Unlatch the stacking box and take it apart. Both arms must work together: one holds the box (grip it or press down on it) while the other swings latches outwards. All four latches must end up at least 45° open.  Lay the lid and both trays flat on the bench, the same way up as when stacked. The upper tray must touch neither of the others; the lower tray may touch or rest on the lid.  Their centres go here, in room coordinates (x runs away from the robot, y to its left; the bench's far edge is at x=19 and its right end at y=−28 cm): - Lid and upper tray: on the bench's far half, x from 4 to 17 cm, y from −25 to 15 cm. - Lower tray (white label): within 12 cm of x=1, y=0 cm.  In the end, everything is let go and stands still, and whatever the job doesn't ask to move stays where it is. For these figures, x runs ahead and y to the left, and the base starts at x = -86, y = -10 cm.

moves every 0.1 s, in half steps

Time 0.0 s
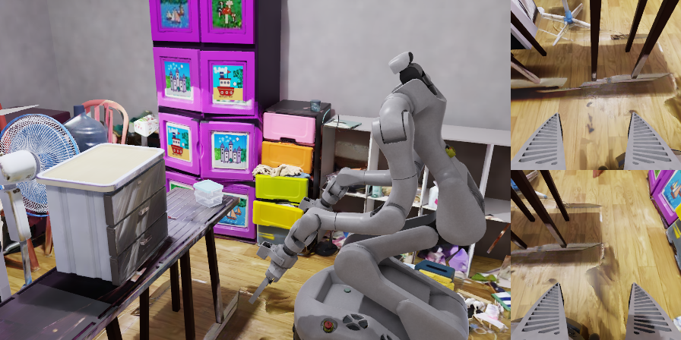C520 R548767740455587519539500592119e652659686 L502765631453587516538504592119e606659578 E500536

R495480504501492502500 L504484516501504502500 B500500502
R490462506499482503500 L508466534503510501500
R486438512500472504500 L517446551503516503500
R484424518500466504500 L521434561504520505500
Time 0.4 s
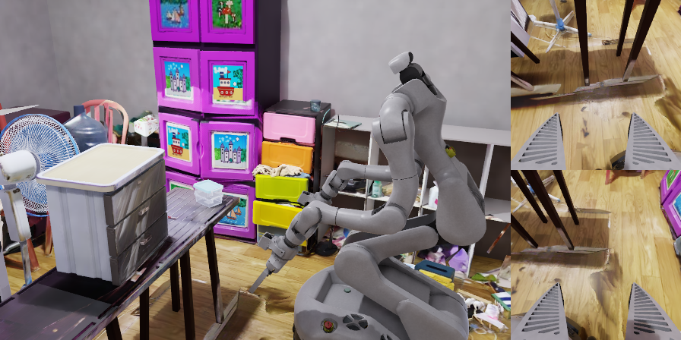C520 R545757741450586512525502597119e655660694 L503757640453585522546502589119e607659577 E500536

R483416522500462504500 L524428568504520505500
R480412526500460506500 L523426566504520505500
R477410527501460508500 L522424569506522504500
R477410529500462506500 L521426567504522505500
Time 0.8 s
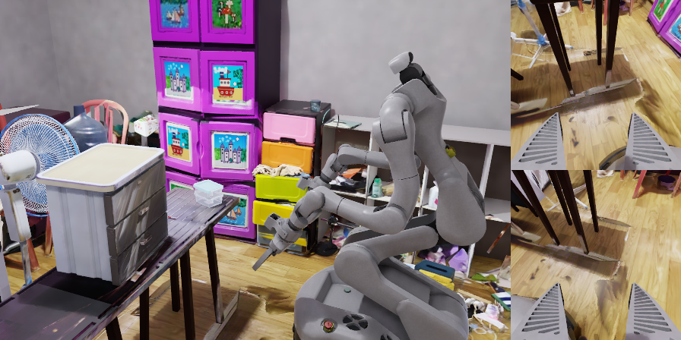C520 R542741743445584495498505600119e660657714 L509742655455583533559500581119e605659575 E500536

R474406532501462508500 L518424568504520505500
R473406533501462508500 L510418572505520507500
R474408530503462507500 L507414573505522507500
R473406533503462507500 L509414574505522507500
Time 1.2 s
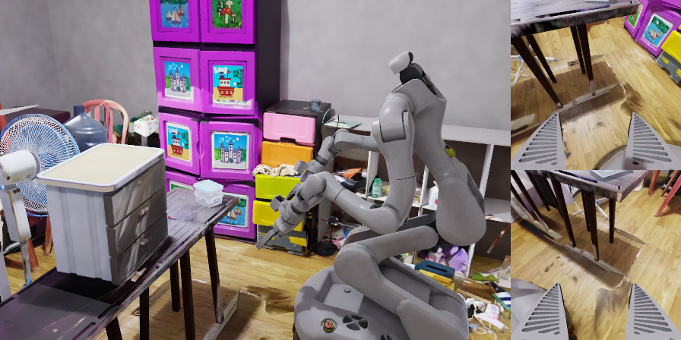C520 R537723747445581479471505596119e659650734 L513727670459581542570499571119e600658575 E500536

R472406531501462508500 L507414575508520508500
R473406529501462508500 L510414576508520508500
R472408527501462508500 L513416577507522506500
R471406529501462508500 L511416578510524509500
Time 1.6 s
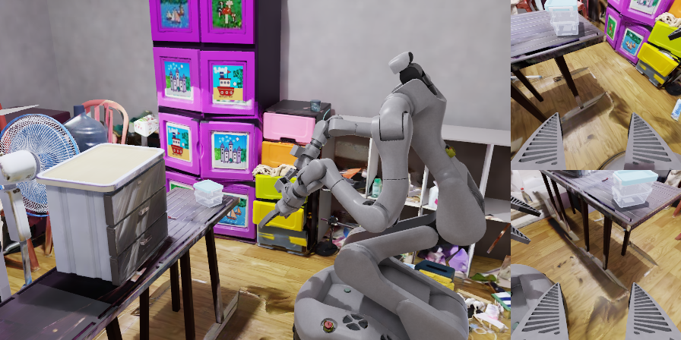C520 R533706750449578463446504584119e653641748 L518711685462576553580498559119e593658578 E500536

R480438524500478506500 L501446543502512504500
R477436523501480508500 L501444543498510501500e535518622
R479426513499470507500e456444551 L511430563498516501500e531518643
R474416522501468508500e447436555 L534404596504524498500e509512648
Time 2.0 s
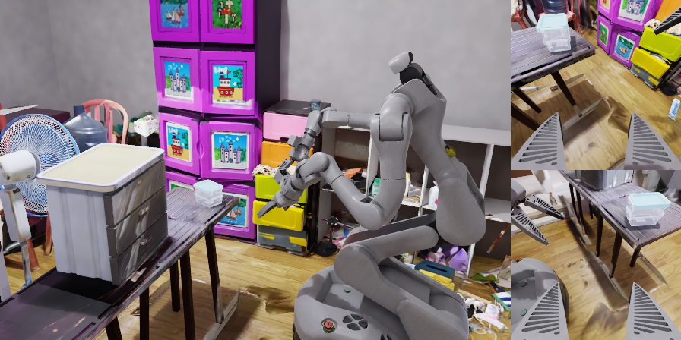C520 R530694751455575452430504572119e645633756 L516705691463574556584501554119e591659585 E500536

R471412540504472509500 L541382615507528501500e484500639
R476430525501478508500 L540376618508530503500e467492618
R477446518500484506500 L534384607508528503500e456486596
R488472507502492504500e486464523 L519412581508520503500e459486563
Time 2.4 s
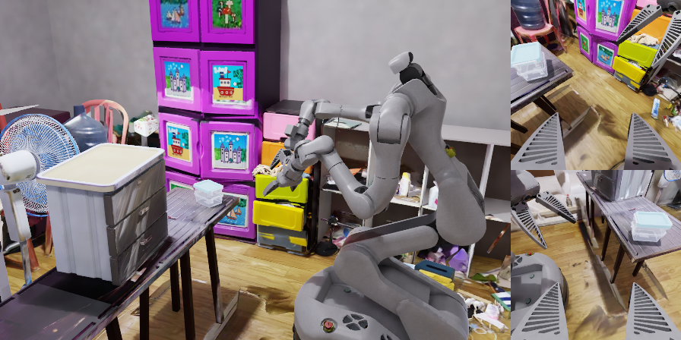C520 R527684754460574446421501561119e637626761 L523688707473572564592499540119e587659601 E500536

R489476515 L504446550506510504500
R496490510 L498474520
R498496501 L497488508
L496496502
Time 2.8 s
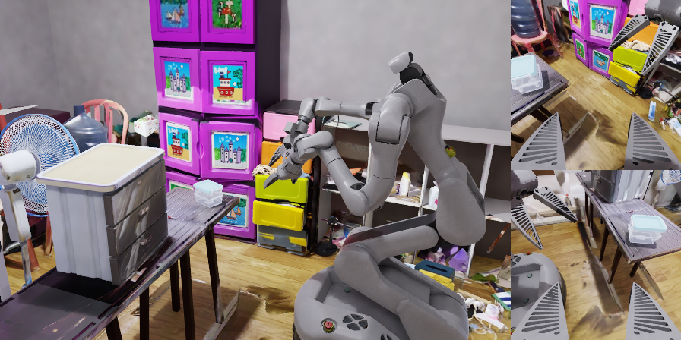C520 R526682756459574447421500561119e637624762 L524683712474571566593500537119e584657605 E500536

L499496503
L498496501
L498496501
L496498502
L496498502
L496496502
L498498501
hold
L496498502
L496498502
B504497504
L496496502 B508494507
L496496502 B511491510
L497498499 B514488511
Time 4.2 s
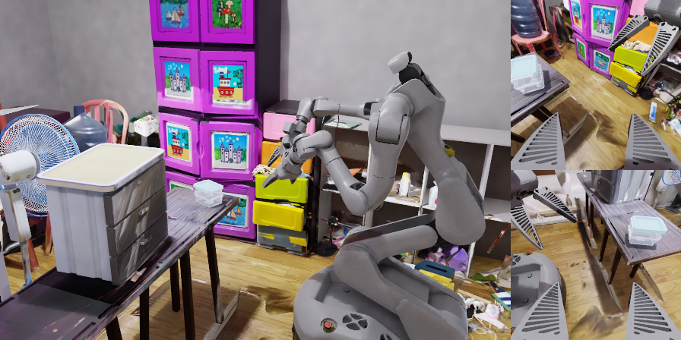C520 R524682756459574446420499560119e635624764 L522683712473570566592500538119e584657606 E500536

B516486512
B516485512
B517485513
B517485512
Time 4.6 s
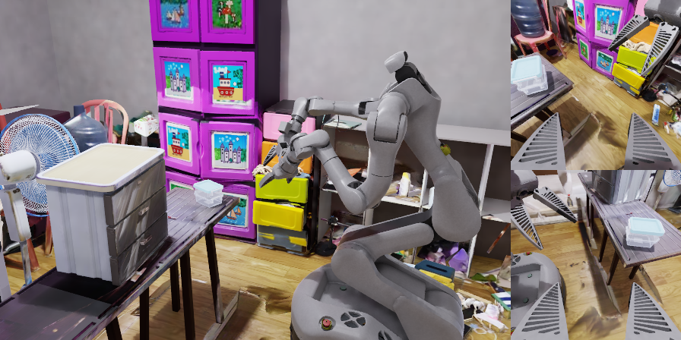C520 R519682757461574445419499558119e630624768 L518683713471570565592500540119e583657609 E500536

B517485512
B517485512
B517485513
B517485513
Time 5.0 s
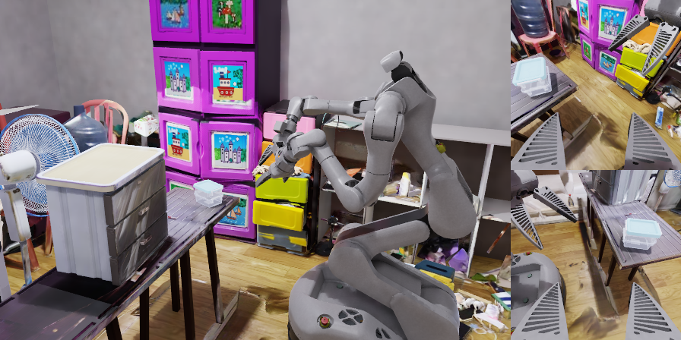C520 R514682759462574444417499556119e624624772 L514683715470570564590500543119e581657612 E500536

B516485513
B516485512
B516485512
B516485512
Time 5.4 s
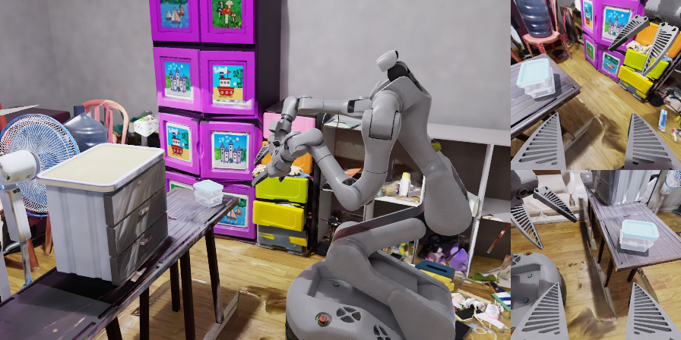C520 R509682760463574444416499554119e619624777 L510683717468570563589500545119e580657615 E500536

B517485512
B517485513
B517484512
B517484512
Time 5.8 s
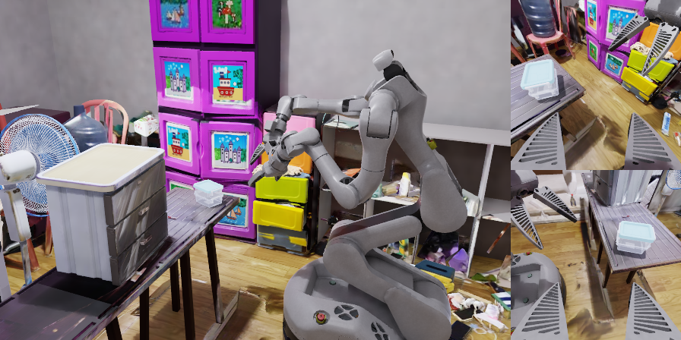C520 R504682762465574443414499552119e613624781 L506683718466570563588500547119e578657619 E500536

B516484512
B516485512
B516485513
B516485513
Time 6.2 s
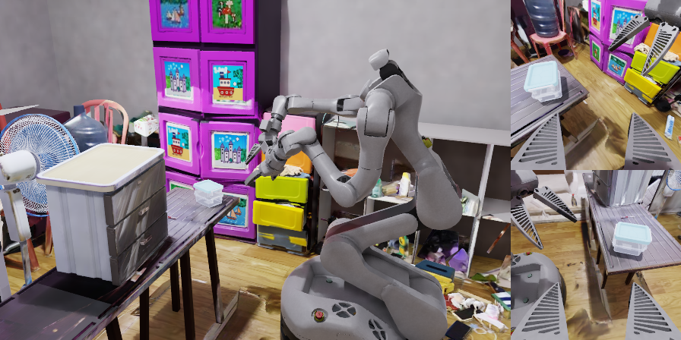C520 R499682763466574442413499550119e608624785 L502683720465570562587500549119e577657622 E500536

B517485512
B517485512
B517485512
B516485512
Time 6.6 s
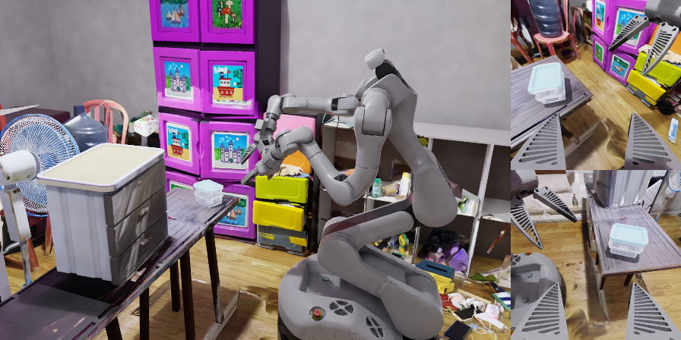C520 R494682765468574441412499547119e602624789 L498683721463570561586500551119e575657625 E500536

B516485513
B516485512
B516484512
B516484512
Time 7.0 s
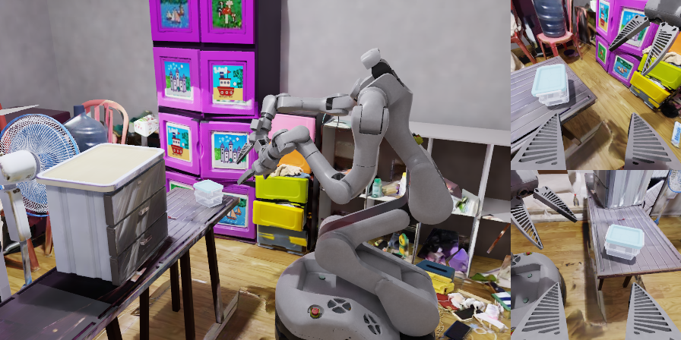C520 R488682766469574440411499545119e596624793 L494683722462570560584500554119e573657628 E500536

B516484513
B517485513
B517485513
B517485512
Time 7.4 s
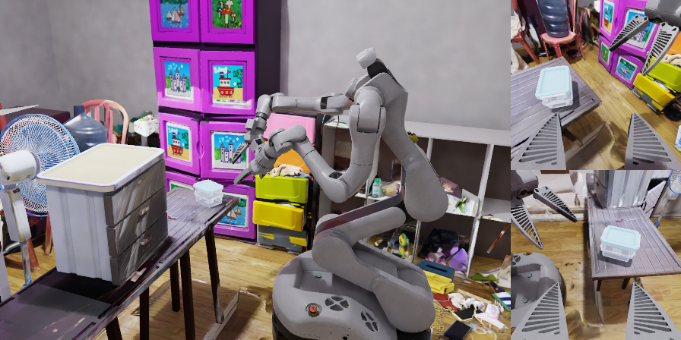C520 R483682767471574439410499543119e590624796 L489683723460570559583500556119e572657632 E500536

B516485512
B516485512
B516485512
B516485512
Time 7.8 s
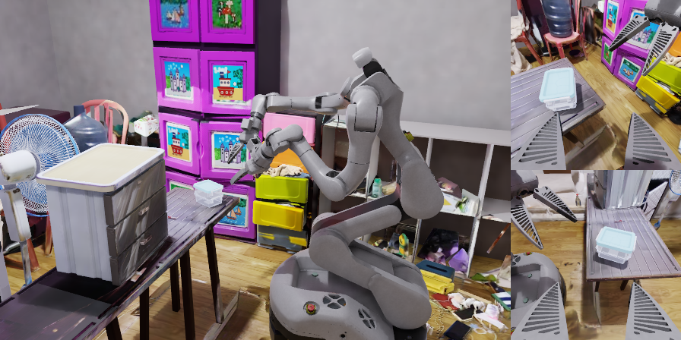C520 R478682767472574439409499541119e584624800 L485683724459570558582500558119e570657635 E500536

B516484512
B516484512
B516484512
B516485513
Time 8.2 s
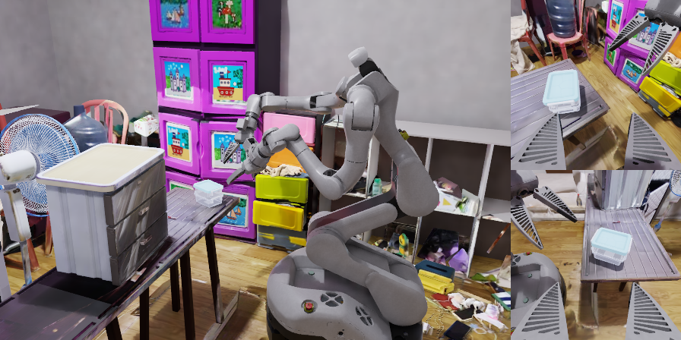C520 R473682768474574438408499539119e578624803 L481683725457570557580500560119e568657638 E500536

B516485513
B516485513
B516485512
B516485512
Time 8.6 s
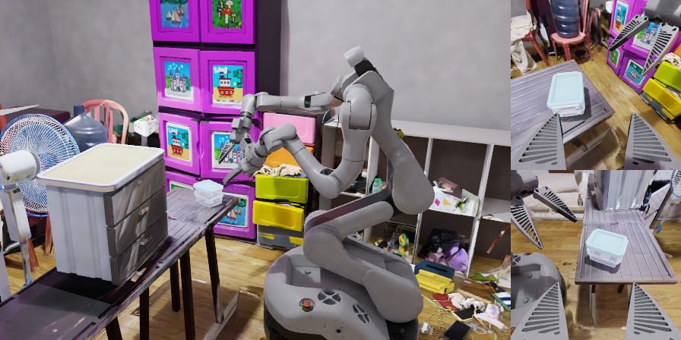C520 R467682769475574437407499536119e572624806 L477683726456570556579500562119e566657641 E500536

B516485512
B516485512
B516484512
B516484512
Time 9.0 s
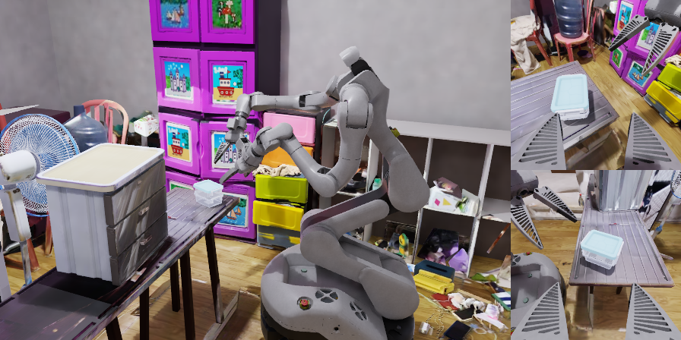C520 R462682769477574437406499534119e565624809 L473683727455570555577500564119e563657643 E500536

B516484512
B516485513
B516485513
B516485513
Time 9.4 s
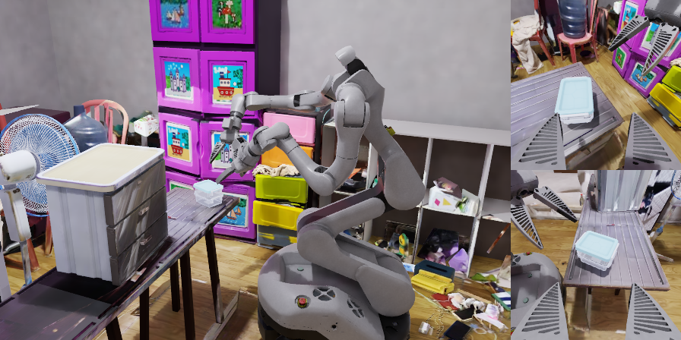C520 R457682769478574436405499531119e559624812 L468683727453570553575500566119e561657646 E500536

B516485512
B516485512
B516485512
B516484512
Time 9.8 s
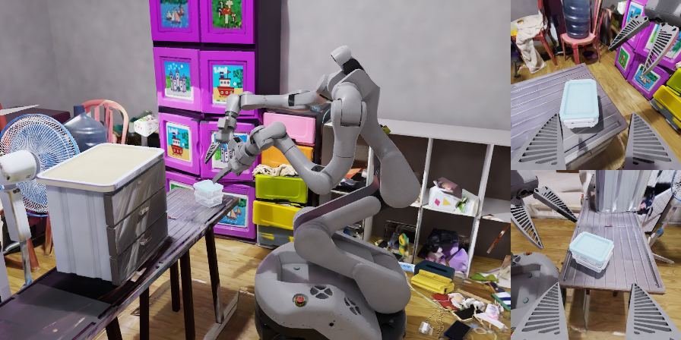C520 R451682770480574436404499529119e553624815 L464683728452570552574500567119e559657649 E500536

B516484512
B516484512
B516485513
B516485513
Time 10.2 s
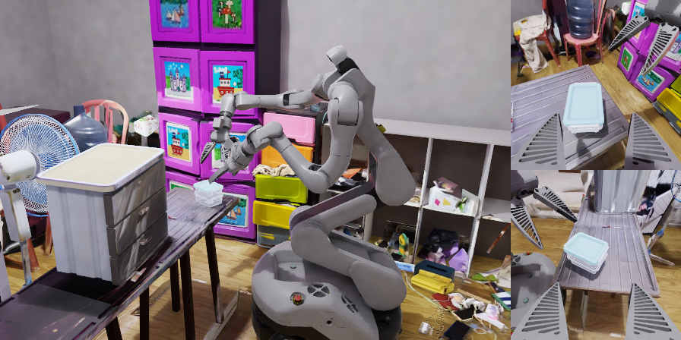C520 R446682770482574435404499527119e546624818 L460683728451570551572500569119e556657652 E500536

B516485512
B516485512
B516485512
B516484512
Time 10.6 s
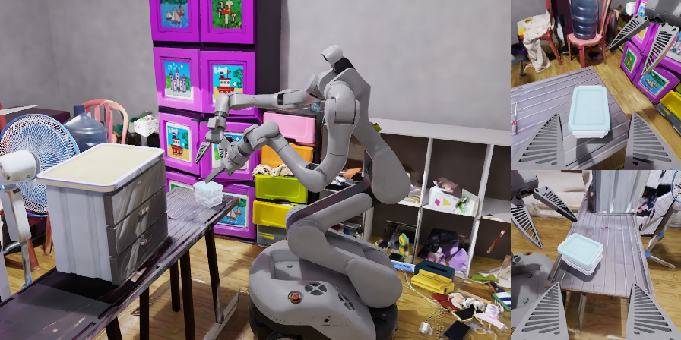C520 R441682769483574435403499524119e540624820 L455683728449570550570500571119e554657655 E500536

B516484512
B512488509
B508491506
B504494503
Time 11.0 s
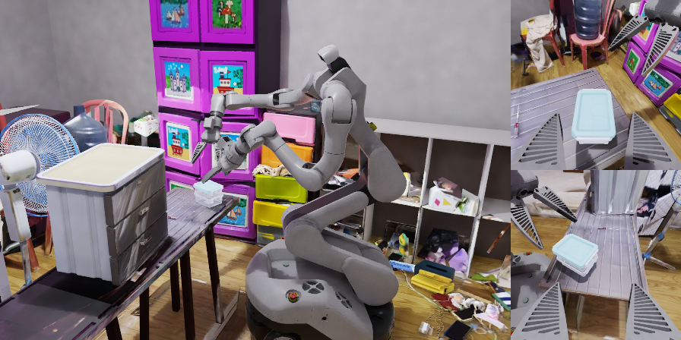C520 R436682770484574434403499523119e534624822 L452683729448570549569500572119e552657657 E500536

hold
hold
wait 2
L488510510
L473522519498502498500
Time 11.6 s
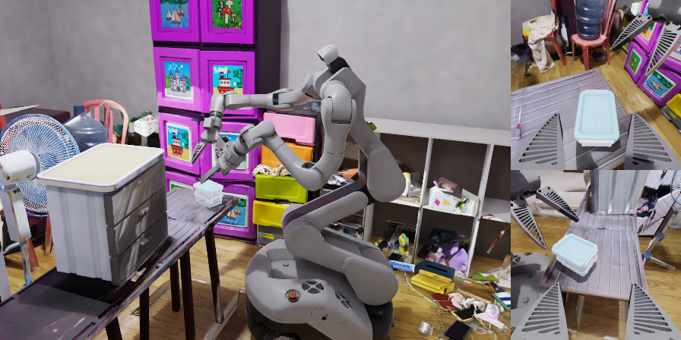C520 R436682770484574434403499522119e534624822 L450685729448571548569501573119e551657658 E500536

L475530531
L469524531498502498500
L473522527496502496500
L477520523496502494500
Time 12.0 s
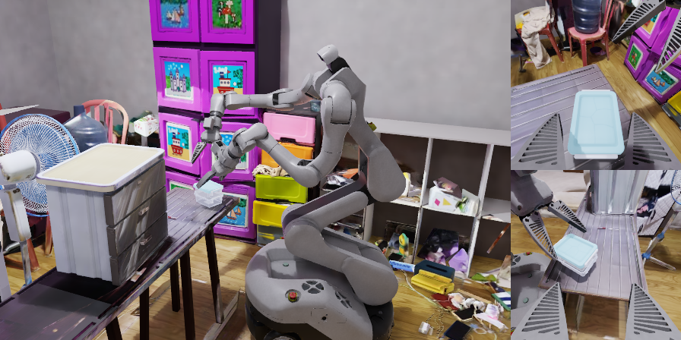C520 R436682770484574434403499522119e534624822 L445691733451574547570501572119e548656663 E500536

L481516517496502496500
L485514515496500496500
L489508514
L492502512498500498500
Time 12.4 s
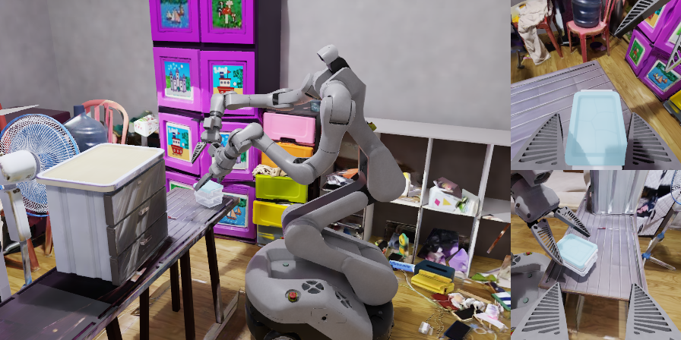C520 R436682770484574434403499522119e534624822 L443695735453576544570501572119e545654665 E500536

L496500508500502498493e484494497
L496496506500502500493
L498496504500500500485
L498496504500500500485
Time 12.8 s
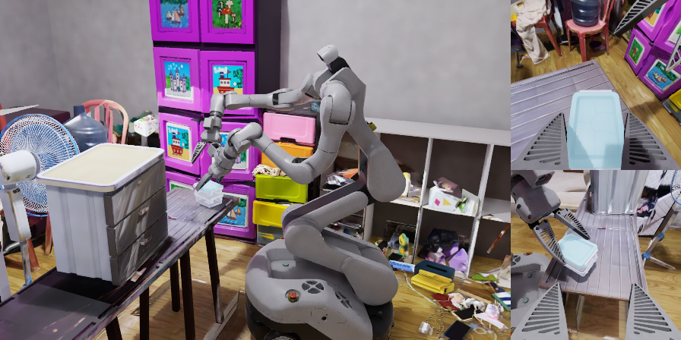C520 R436682770484574434403499522119e534624822 L443695736454577544570501572101e544654665 E500536

L496494504500500500485
L496494504500500500485
L498496504500500500485
L498496504500500500485
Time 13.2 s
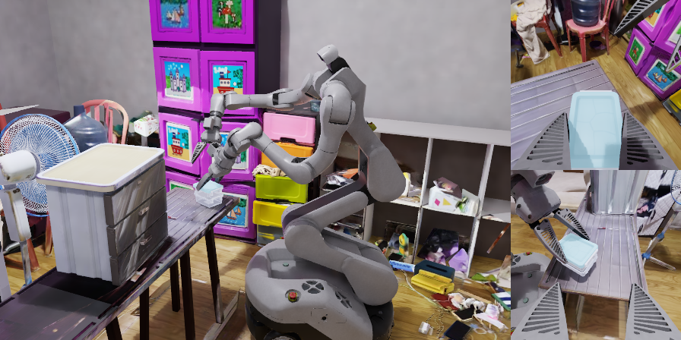C520 R436682770484574434403499522119e534624822 L443695736454577544570501572096e543654665 E500536

L498496502500500500493
L498496502502500500493
L496494502502500502493
L498494504
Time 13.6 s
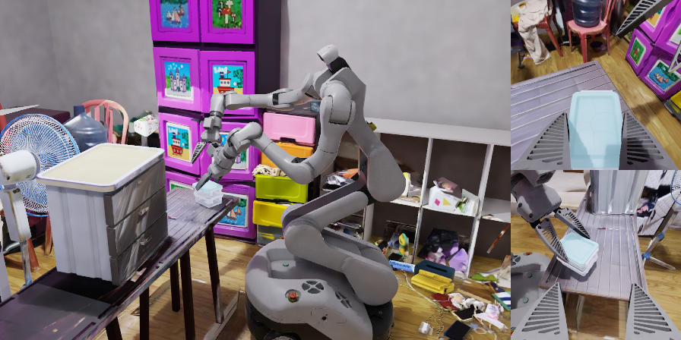C520 R436682770484574434403499522119e534624822 L442695735453577544569501572096e543654665 E500536

L504498508
L504500508
L504498508
L504498506
L502498506
L504500506
L504500506
L504500506e492498498
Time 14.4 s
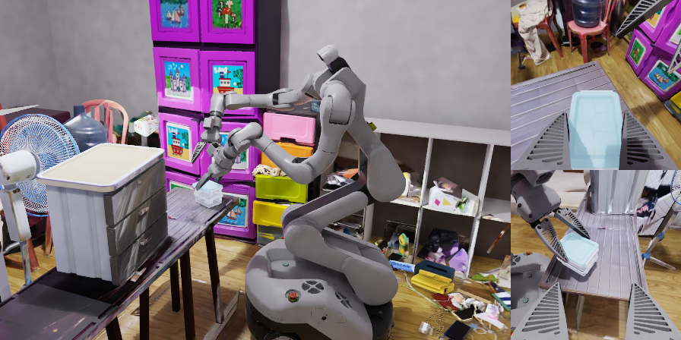C520 R436682770484574434403499522119e534624822 L442695735453576544570501572096e544654665 E500536

L502498506
hold
L498496502
L498496504
L498496504
L498482504
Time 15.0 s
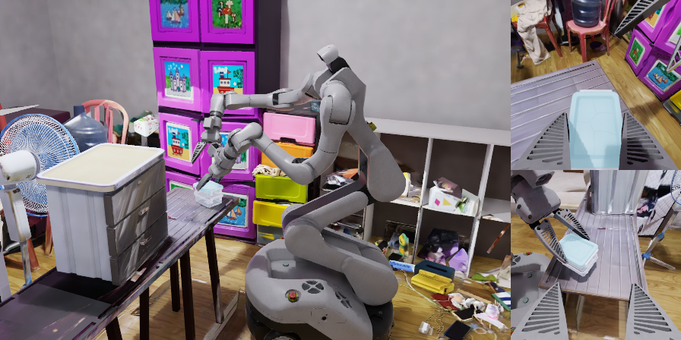C520 R436682770484574434403499522119e534624822 L443695736454576545570500572096e543654664 E500536

L498470504
L490464492500508500490
Re497478514 L487464481500514502490
Re499472518 L481474467498522502490
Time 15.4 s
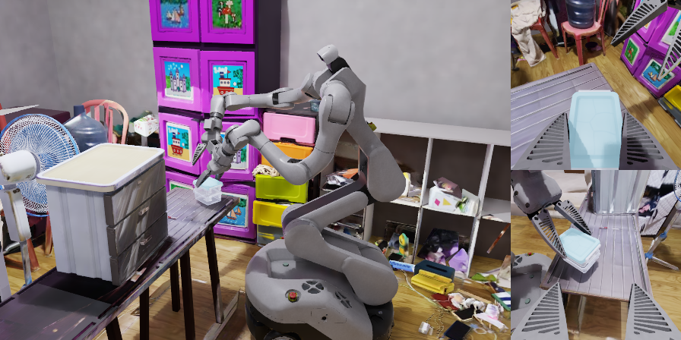C520 R437683769486574434402501522119e534623823 L443690734458577548575499566096e537652657 E500536

R492490510 L481486465500528502490e451474412
R491500486500494502494 L474492455498530504490
R491516462500488500494 L472494447496530504490
R488526436498482500486e451506466 L478494455498530502490e459456416
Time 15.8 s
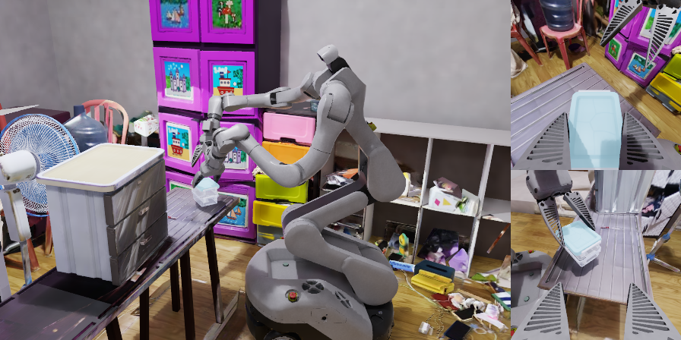C520 R437686765489574434401501517110e530622821 L441690727469576557587499549096e530646641 E500536

R485528419498478500489e442504458 L476494451498528502490
R471514419498478504485 L474494453498524504490
R475516419498478504491 L479494459498524502490
R483522423498478502487 L483494465498524502490e466448449
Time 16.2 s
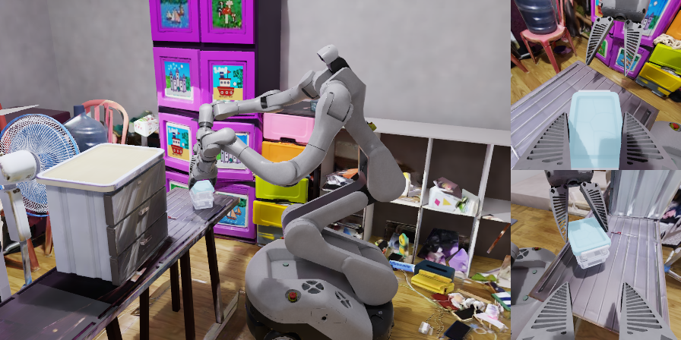C520 R434693751499574433400501502089e520624811 L439690720480576561595499532096e524638629 E500536

R487522427498480500492e444494444 L481494463498522502490
R486518435500484500490e452488450 L477492465498518502490
R478510443500488504495 L483492473500518500490
R486516449498490504495 L485492475500516502490
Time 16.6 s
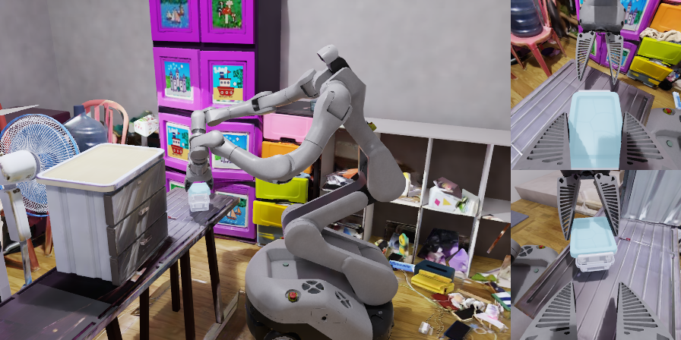C520 R432698739506574433400501491077e511624801 L437690714488577563598500519096e519630623 E500536

R496524456498492500500 L485492475500514502490
R499524464 L491504484500512500490e481460481
R501522468e488494488 L489512486500508502490
R503522476e494490500 L486512487
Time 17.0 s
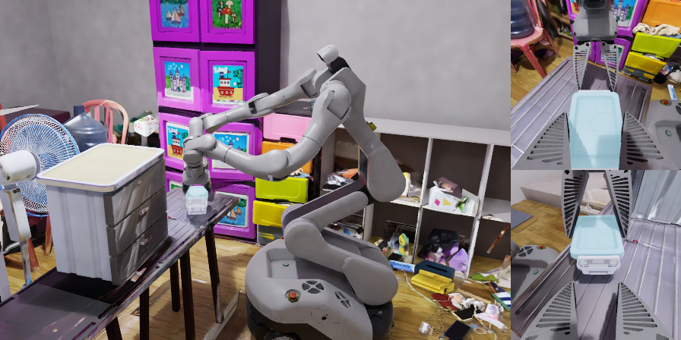C520 R433704732509573433401502488075e508625795 L436693711492577564599501512096e516624620 E500536

R491508486 L494512498
R494506490 L498510502e488474488
R498508490 L502510504e487468483
R500506494 L486496487
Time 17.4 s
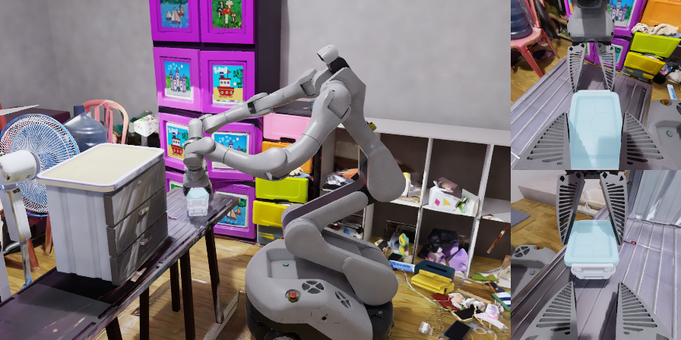C520 R432705730508573433401501489075e508624795 L436695712493576565599500511096e515622618 E500536

R502504496e498494504 L488496490
Re500494506 L494498496
R494494502 L494498498
R496496500 L494498498
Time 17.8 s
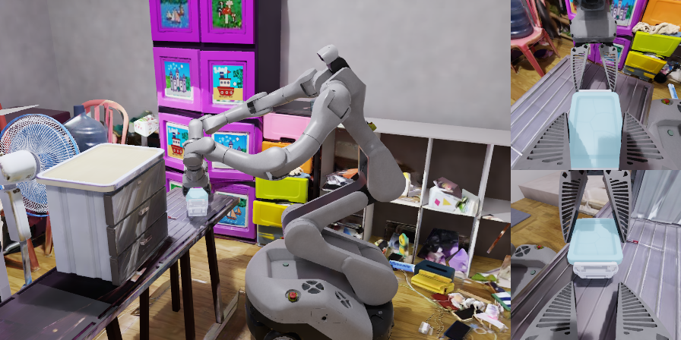C520 R432705730509574433401501488075e507623795 L436695711492576564599501511095e515621618 E500536

R496496500 L494498498
R498496500 L496498498
L496496498
L496498500
L496498500
L496498500
L498498500
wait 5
R500500490
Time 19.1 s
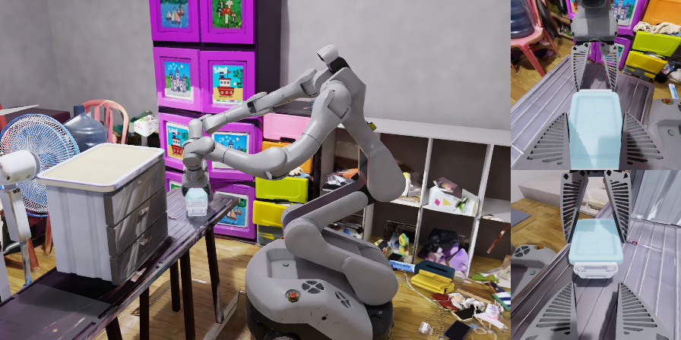C520 R432705730508574433401501489075e508623795 L435695711492576564599501511095e515621618 E500536

R501498482
R503498480
R505500482502500502500e503492518
R505500486e503490520
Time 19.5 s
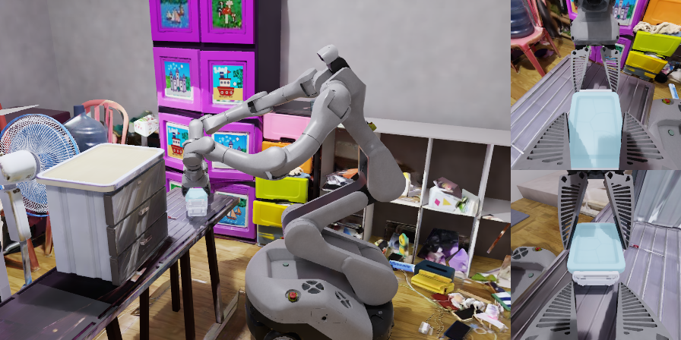C520 R433705726508574433401500489075e508623797 L435695711492576564599501511095e515621618 E500536

R500496494
hold
hold
R502502502500502498484
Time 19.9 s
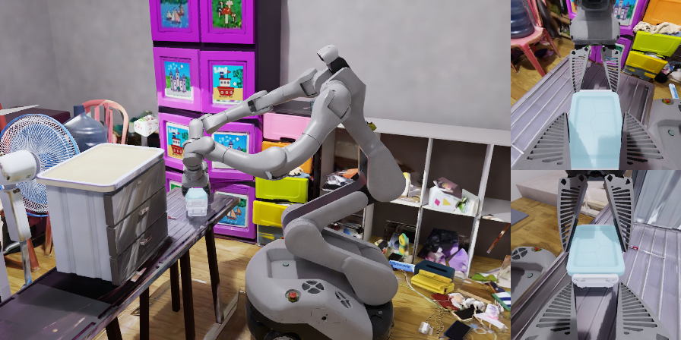C520 R432704725507574433401500489071e508622798 L435695711492576564599501511095e515621618 E500536

R502502502500502498484
R502502502500500500494
hold
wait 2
R502502500500498500507
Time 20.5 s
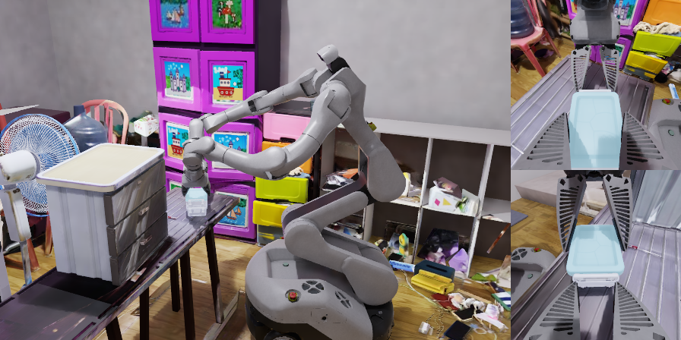C520 R432704725507574433401500490063e508622798 L435695711492576564599501511095e515621618 E500536

hold
R502502498
R504502498
R504502498
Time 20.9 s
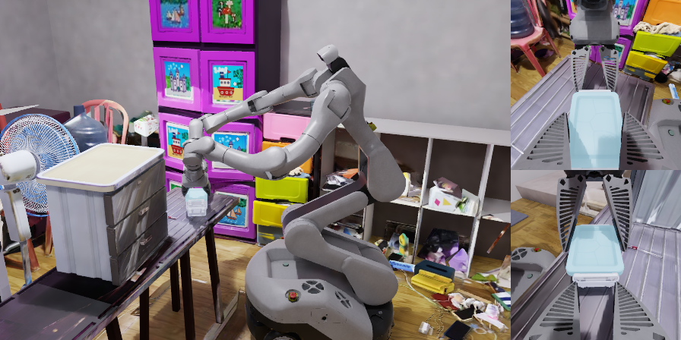C520 R432704725507574433401500489063e508622797 L435695711492576564599501511095e515621618 E500536

hold
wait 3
R500502504 L500500498
R500502506 L500500494
R498504512 L500500494
